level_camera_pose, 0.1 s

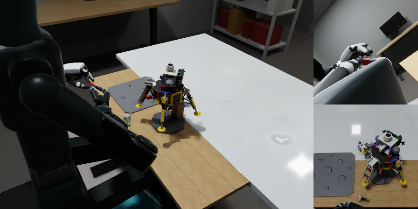R -270 581 948, -44 -33 83, 55 63 54, 11, tips -31 66 212, -23 95 206, -28 67 143, -46 80 131, -69 90 130. L -293 586 972, 82 43 -38, 57 -69 45, 25, tips 7 71 218, 2 117 214, 16 74 153, 34 84 140, 58 94 142. Camera 747, 0 58 81, 100 1 0
R432645487456467583555563554011t500500500i500500500m500500500r500500500l500500500 L427647493582543462557431545025t500500500i500500500m500500500r500500500l500500500

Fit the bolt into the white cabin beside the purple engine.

R440641482465460585560560553000i500501500 L427647493581544462558432545034
